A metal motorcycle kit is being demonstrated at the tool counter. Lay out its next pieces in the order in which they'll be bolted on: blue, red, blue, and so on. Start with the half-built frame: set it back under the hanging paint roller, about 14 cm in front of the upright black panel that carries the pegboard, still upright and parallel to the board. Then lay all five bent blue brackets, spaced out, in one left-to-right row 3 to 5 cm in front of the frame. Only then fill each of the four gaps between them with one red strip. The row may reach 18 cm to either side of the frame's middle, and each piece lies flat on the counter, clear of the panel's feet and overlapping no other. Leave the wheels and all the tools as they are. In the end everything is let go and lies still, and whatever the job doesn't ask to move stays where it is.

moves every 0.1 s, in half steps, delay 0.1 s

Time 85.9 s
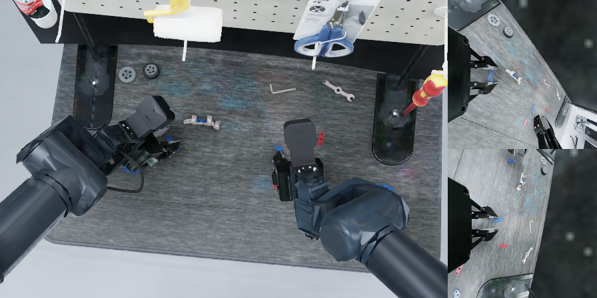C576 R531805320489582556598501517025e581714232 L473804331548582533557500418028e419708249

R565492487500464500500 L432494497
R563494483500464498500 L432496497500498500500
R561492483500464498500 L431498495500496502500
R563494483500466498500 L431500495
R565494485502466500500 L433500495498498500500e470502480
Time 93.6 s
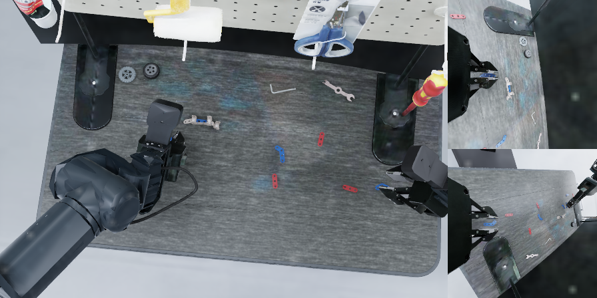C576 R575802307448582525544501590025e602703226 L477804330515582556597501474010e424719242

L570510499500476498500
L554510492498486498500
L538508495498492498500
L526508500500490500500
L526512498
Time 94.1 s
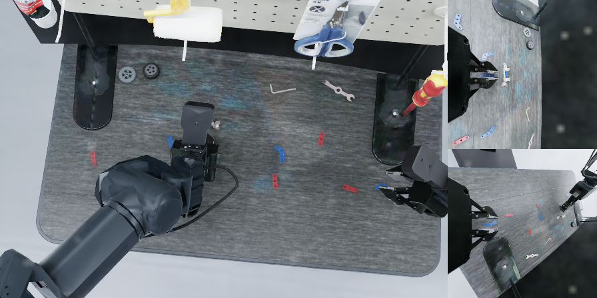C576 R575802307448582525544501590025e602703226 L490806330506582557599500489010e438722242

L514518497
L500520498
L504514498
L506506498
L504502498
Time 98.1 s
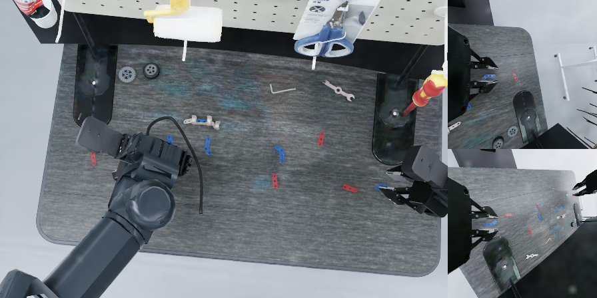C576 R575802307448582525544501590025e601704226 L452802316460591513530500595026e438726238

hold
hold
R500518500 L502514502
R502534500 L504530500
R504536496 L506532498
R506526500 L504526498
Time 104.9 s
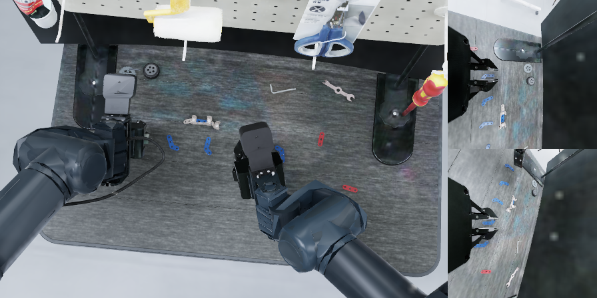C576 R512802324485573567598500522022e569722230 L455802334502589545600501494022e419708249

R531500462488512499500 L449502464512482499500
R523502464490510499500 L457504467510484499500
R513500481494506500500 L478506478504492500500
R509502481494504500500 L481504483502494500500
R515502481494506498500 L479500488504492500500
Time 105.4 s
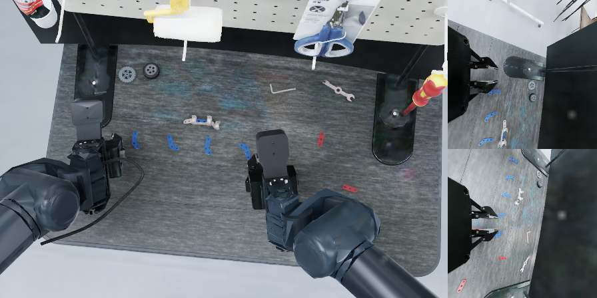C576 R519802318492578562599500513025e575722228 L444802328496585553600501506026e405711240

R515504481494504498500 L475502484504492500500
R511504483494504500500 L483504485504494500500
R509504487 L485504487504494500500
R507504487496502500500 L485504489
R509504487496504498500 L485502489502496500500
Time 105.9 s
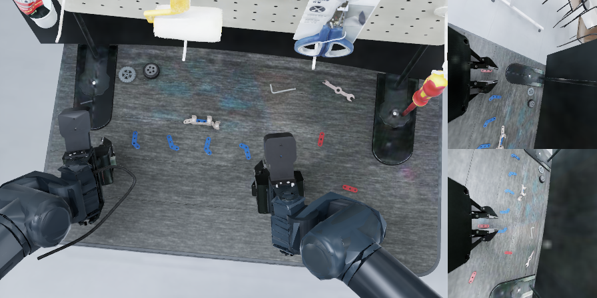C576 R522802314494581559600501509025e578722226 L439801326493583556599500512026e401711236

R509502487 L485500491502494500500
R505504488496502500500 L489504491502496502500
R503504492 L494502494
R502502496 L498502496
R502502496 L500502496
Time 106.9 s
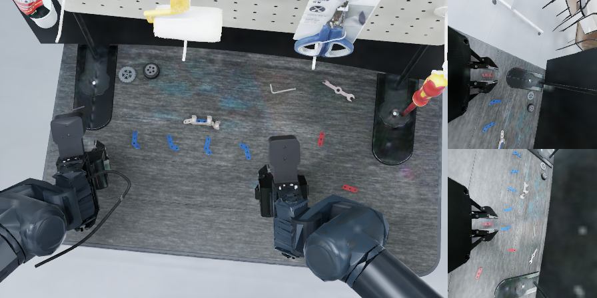C576 R523802312496582557600500507025e579722225 L437801324491581557599500515026e399712234

R502518494 L500518496
R501534490502502500500 L496534494498498498500
R499536490 L498536494
R496530494 L500528498
R498518500 L502518500
R498514498 L500514498
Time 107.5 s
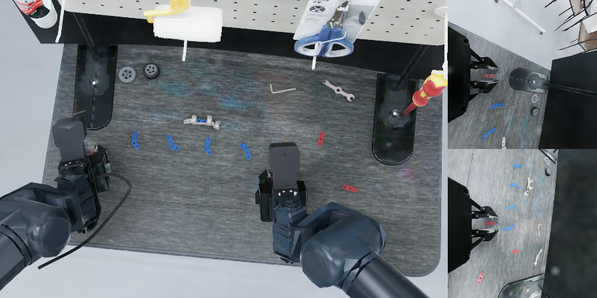C576 R524808311497582558600500506025e577724224 L436808324491582557599499516026e402714234

R498510500 L500510500
R498508500 L502508500
R498504500500500500482 L502506500500500500482
R496502498500500500482 L502504498500502500482
R498502498500498500489 L504506494498502500488
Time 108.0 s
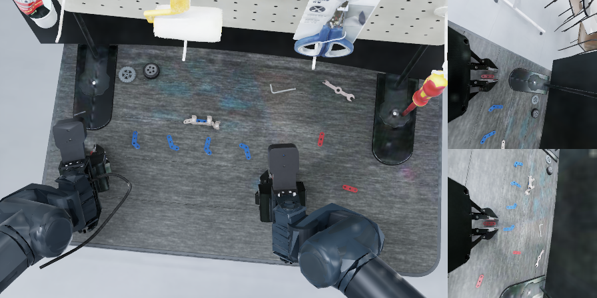C576 R524810312496582558600500506014e576725224 L436809325491581557599500517015e403715234

L504506494
L504506494
L504506494
L504506494
R502494498 L504498494
R502488498 L504492494
R500472502 L502476496
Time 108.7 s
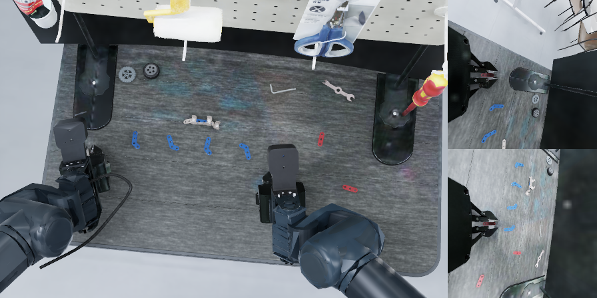C576 R524810311496582557600500506008e576725224 L436809324491582557599500516009e403715234

R496460504 L496462500
R499470508 L498470506
R498486506 L498488506
R500496502
R500496504
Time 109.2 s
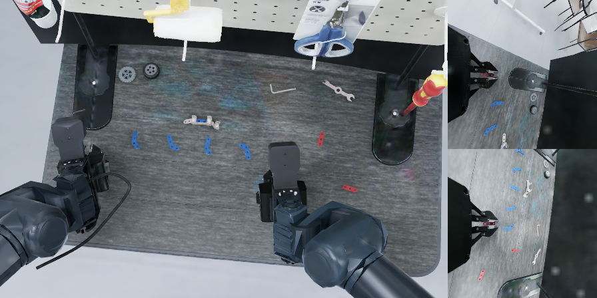C576 R524805311496582557600500506008e579724224 L436804323491582556599500516009e400713234

R500496504
R500496504
R500496502
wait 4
R488500495500506500500 L529496508500506500500
R475498490500510500500 L555494516500514500500
R461504483498510502500 L578496522502518500500
R462506481498510500500 L576502520502518500500
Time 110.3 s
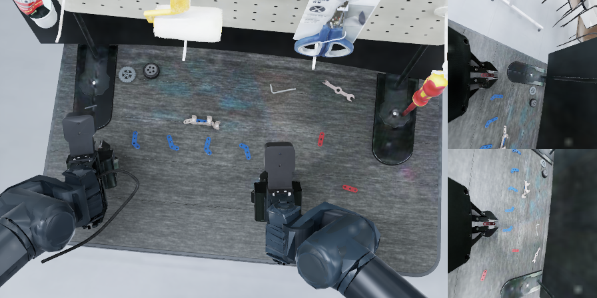C576 R521804310499582558600500502008e576725224 L443803326494582557600500510009e403713237

R465508483498510500500 L574504519500518500500
R465510483500510502500 L572506519500516500500
R467514482500510502500 L574508521500516500500
R475514484498506500500 L557510514500514500500
R483510487498506500500 L541508511500510500500
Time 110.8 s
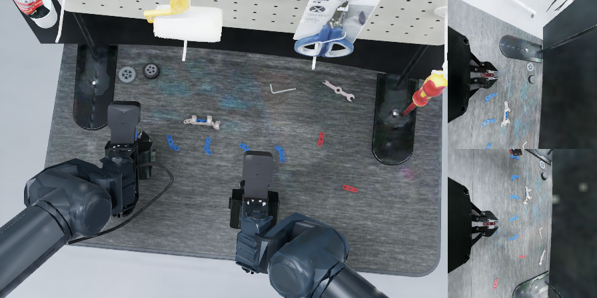C576 R513805307504582558600500493008e569728223 L460805331503582557600499495009e414714243

R485510491500506500500 L535510509500508502500
R487518491 L526514504500506500500
R496524494 L514520499
R500522494 L500520498
R498516494 L504516496
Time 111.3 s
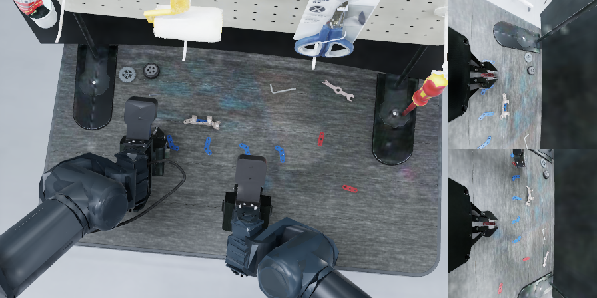C576 R511808306506582558599500490008e566729222 L465807333506582557600499491009e421715245

R496508494 L504508496
R496506496 L504506496
R496504496500500500509 L504504496500500500509
R496504496500500500509 L504504496500500500509
R496498494500500500506e507494508 L504498496500502502507
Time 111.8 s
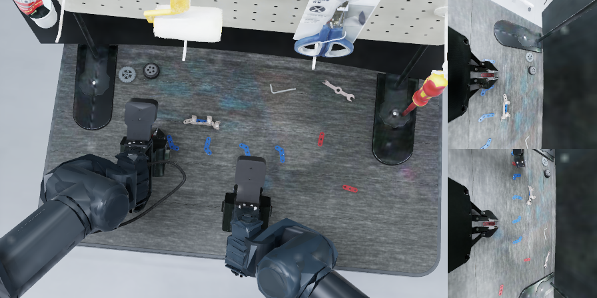C576 R511809306506582558599500489013e565729222 L465809333506582557600499491013e421715245

R498492494e511492509 L504492496
R502476502 L502480498
R500466504 L498468502
R517474517502500500510 L525472488500500498509
R541484533502504500510 L548484474500500498509
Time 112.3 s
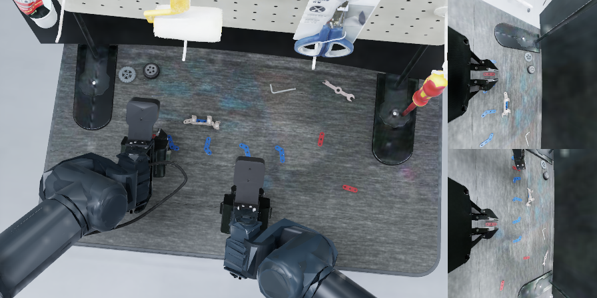C576 R511805305506582557599500490018e568728223 L467805332505582557600500490018e419714245

R555492540504506500506 L567494461500500498507e513524485
R553492542504506500500 L569498459e519528483
R555494540504506498500 L573498456
R553492540504506500500 L569496459
R555496540504506500500 L569496459
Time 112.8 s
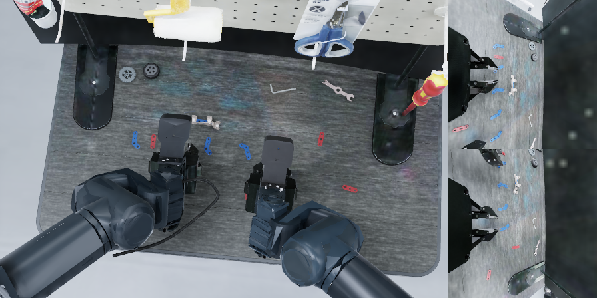C576 R523803315509580559599500485025e572725226 L481802323505582557600500491026e422718242

R555494540504508498500 L569498459
R555494540504508498500 L569498459
R555494540504506500500 L569500457
R555496538504506500500 L563500461
R536498525 L542502473
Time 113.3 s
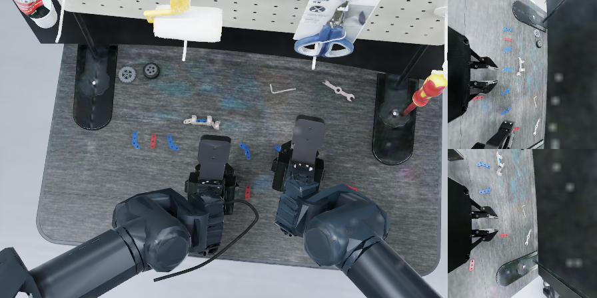C576 R536802324512578561598500480025e574722228 L497801314505582557600500491026e428722241

R528498520 L534500477
R526498520502502500500 L531502480
R528496520502504498500 L534502477
R521498516 L527502482
R513498513502502500500 L521502484
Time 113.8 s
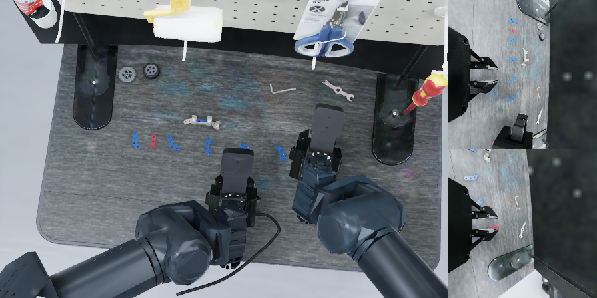C576 R543802329514578561597500478025e574720230 L505801309506582557600499491026e433724239

R511498511 L519502487
R509498509 L515502489
R509496511 L515502489
R509498509502502500500 L513502489
R509498509 L515502489
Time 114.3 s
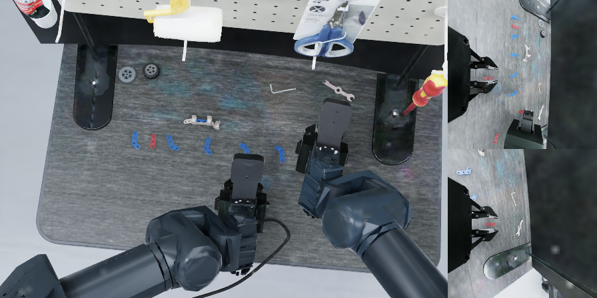C576 R546802331515577562597500476025e574720231 L509801307506582557600499490026e435725239

R504500506 L510502493
R500498504 L504502496
R498498502
R498498502
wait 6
R498516500500498500500 L502516504
R496532500500494500500 L505534508
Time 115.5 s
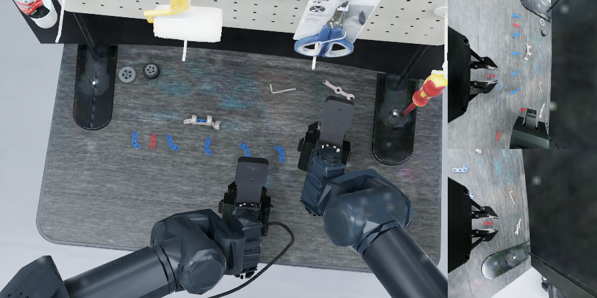C576 R547802332515577563597500476025e573719231 L510802306506582557600499490026e437725239

R500534496 L502536502
R506528496 L502528498
R502522496 L502518500
R502518496 L502512500
R502514496 L502508500
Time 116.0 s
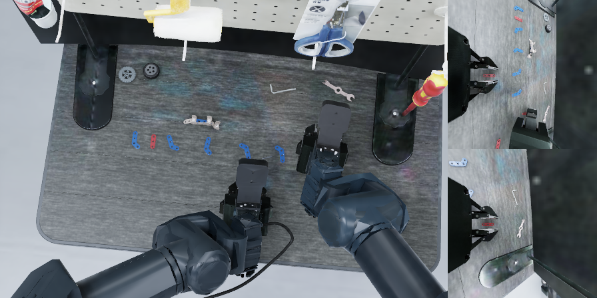C576 R546808333514576563598500478025e569720232 L510808307506582557600500491026e441726238

R502512496 L502508498
R500508496500500500482 L502504498500502500481
R500506496500500500482 L502502500500502500481
R502506494500500500489 L502500498498502500488
R502506494
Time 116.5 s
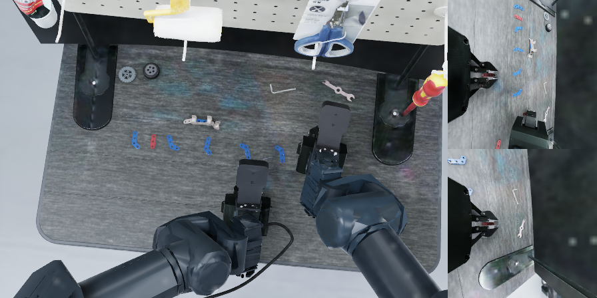C576 R547809333514576563598500478007e567720232 L511809307506582558600500490009e441726238

R502506494
R502506494
R502504496
R502498496 L500494500
R502490496 L500486500
R500476498 L498472502
R498462502 L498460506
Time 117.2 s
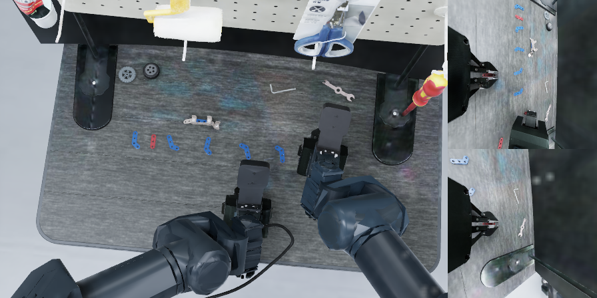C576 R547808332514576563598500478006e569721231 L511808306506582556599500489009e440726238

R496472504 L499470508
R496486506 L499486508
R496492504 L498496506
R498494504 L498496506
R500494504 L498496506
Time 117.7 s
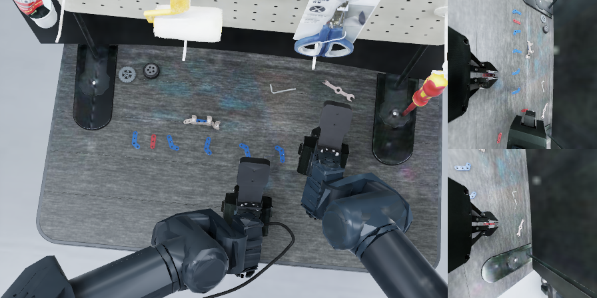C576 R546805331514576563598500478006e573720231 L511804306506582556599500489009e438725239

R502496504 L500496504
hold
hold
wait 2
L481498515500502500500
L462496533500506500500
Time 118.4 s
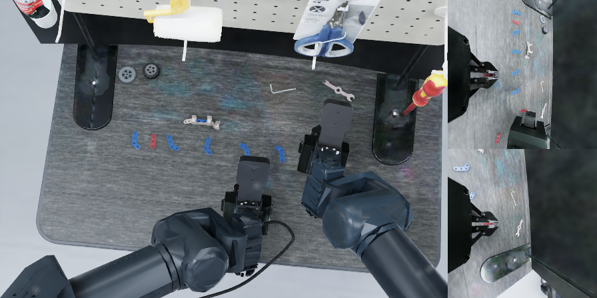C576 R547804332514576563598500478006e573720231 L510804307507582557599500489009e437724239

L445496546502508500500
L442498551502508500500
L451500540500506502500
L451502540500506502500
L449506542500510500500
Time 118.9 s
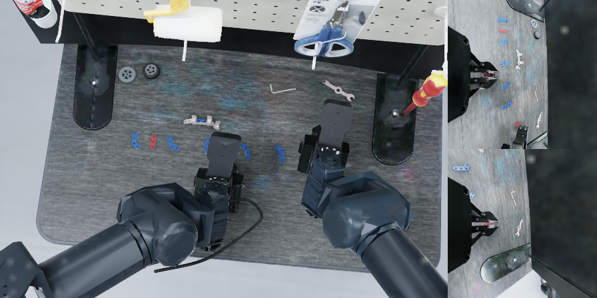C576 R547804332514576563598500478006e573720231 L499803317511582556598499482009e431720243

L447508540500508502500
L447510540500506504500
L449512540500508502500
L460508527
L469508518500502502500
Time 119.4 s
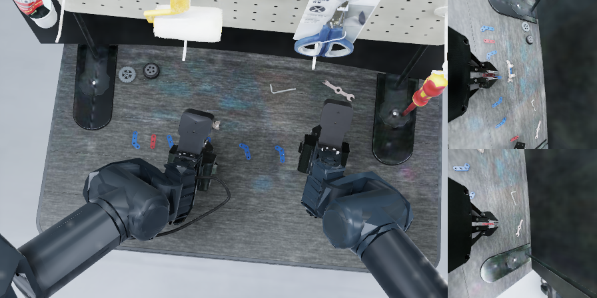C576 R547804332514576563598500478006e573720231 L488805327515582556597499475009e428716246

L481510515500506500500
L483516511
L494520502
L506520496
L504516494
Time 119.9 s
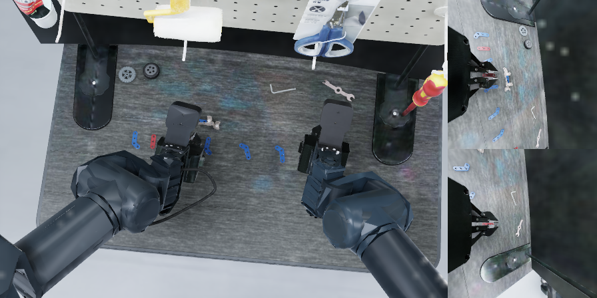C576 R547804332514576563598500478006e573720231 L483807331516581556596500473009e429715247

L502510494
L502506494
L504506494500500500509
L502506496500500500509
L502498496498500500507
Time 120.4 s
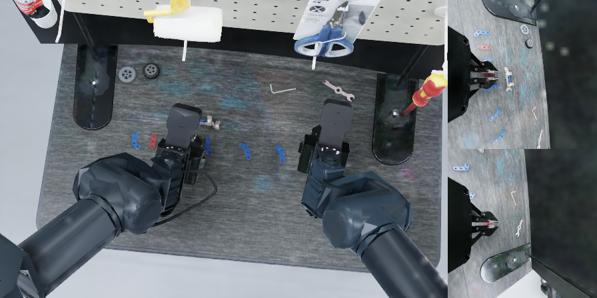C576 R547804332514576563598500478006e573720231 L484809330516582556596500473013e429716246

L502488498
L500474502
L496466506
R498496500504500500520e508496501 L479464490506500498510
R498492500508498497520e514498497 L462466471512498497510
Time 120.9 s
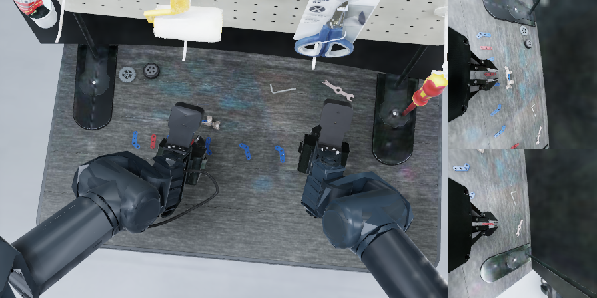C576 R547804332514576564598501478009e573720231 L484804329516582556596500473018e425715246

R498492498512496495514 L448474454512498497506
R496494496512496497500 L454476449510498497500
R497502490510496497500 L457474457510498497500
R498502494506498500500 L474484472506500498500
R496504494504498500500 L476488478504498498500e468504472
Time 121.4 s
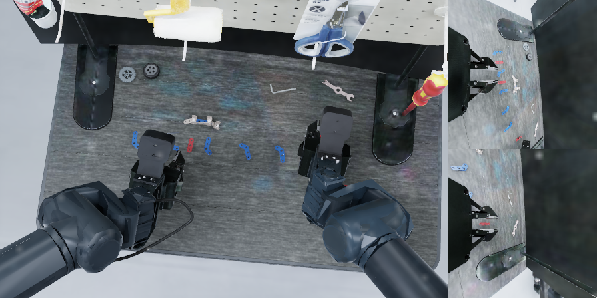C576 R547802332514569571598500480026e576721229 L474797319517576563597500474026e407714238

R496500496506498498500 L476486480506498498500e468504470
R496504494 L474490478506498500500
R498504494502498500500 L479490484
R498502496504498500500 L485490487504500498500
R498504494 L485492491
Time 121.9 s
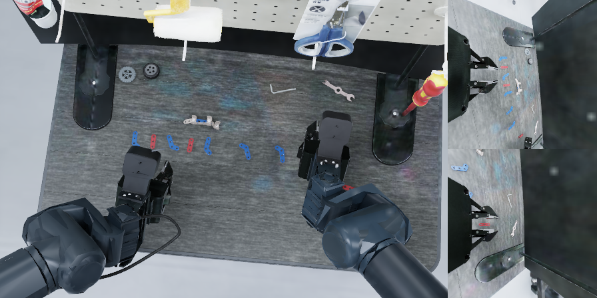C576 R547801333514566574598500481026e576721228 L469794314518572567597500475026e400714232

R496506494 L487496489
R498500498504498500500 L489494491502498500500
L487492491
R500502496 L487494491502498500500
L492496497
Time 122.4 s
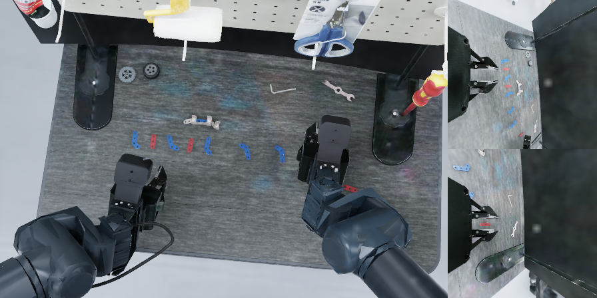C576 R546802332513565575598500482026e577722227 L467793312518571568597500475026e397713230

L496500500
L496498502
L496498502
hold
hold
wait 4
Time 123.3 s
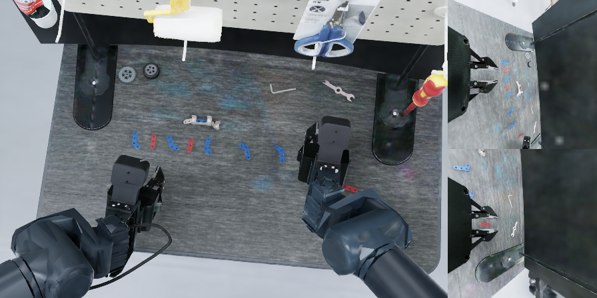C576 R546802332513565575598500482026e577722227 L466792312517571568597500476026e396713229

R502514498502502500500
R502524496502504500500
R501530492
R500518496
R502514498
R498514500
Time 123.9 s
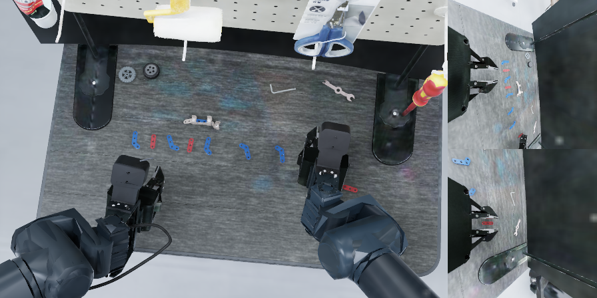C576 R547806331514564576598501481026e573724226 L466792312517571568597500476026e396713229

R500516500
R500510500
R500508498
R498510500
R498510500
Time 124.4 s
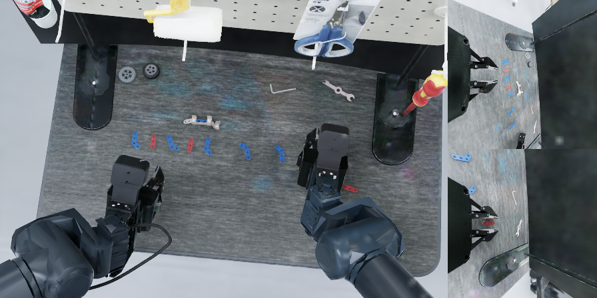C576 R547809331514564576598501481026e571724226 L466792312517571568597500476026e396713229

R498508500
R498504500
R498504498
hold
hold
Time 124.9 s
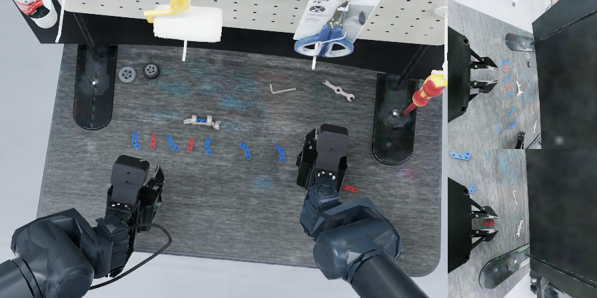C576 R547810331515564576598501481026e570725227 L466792312517571568597500476026e396713229

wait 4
R500502498498502500481
R500502498498502500481
R500504498498500500488
R502504498
R502504498
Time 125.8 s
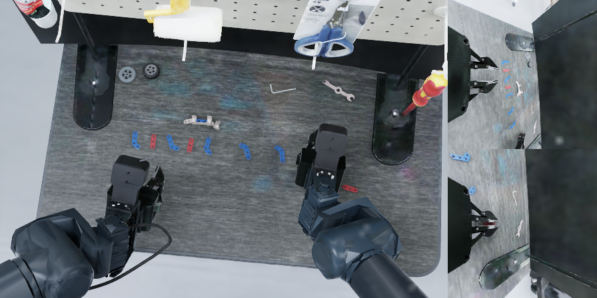C576 R547810331515564576598501480008e570725227 L466792312517571568597500476026e396713229

R502504498
R502496498
R502490498
R502474500
R500460502
R498468506
R499482510
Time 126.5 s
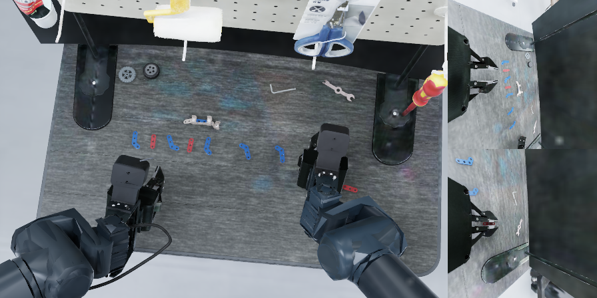C576 R547806330515565575598500481008e574724226 L466792312517571568597500476026e396713229

R500492506
R502492506
R502492506
R502492506
R500494506
R500496504
hold
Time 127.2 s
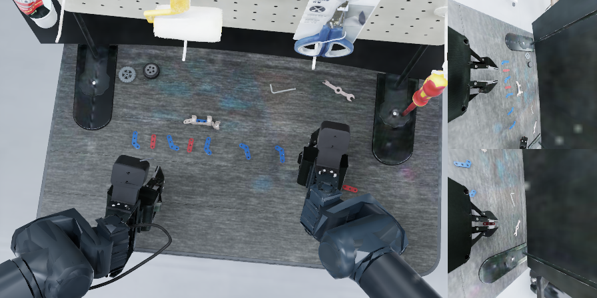C576 R547805331515564575598500481008e575723226 L466792312517571568597500476026e396713229

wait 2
R474496498500492500500
R450494496500482500500
R427494495500472500500
R423498494500470500500
R435498495500476500500
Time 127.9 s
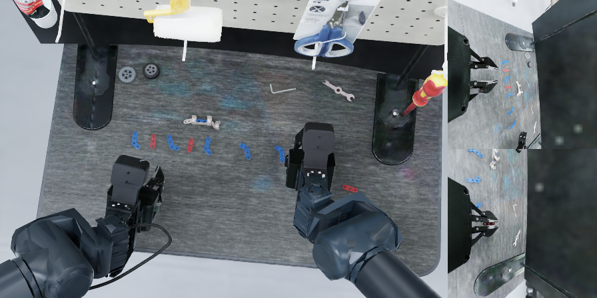C576 R535804330502564576600501496008e574723227 L466792312517571568597500476026e396713229

R437500493500478500500
R429502493500474500500
R435502495500476498500
R441504494500478498500
R433508493500474500500
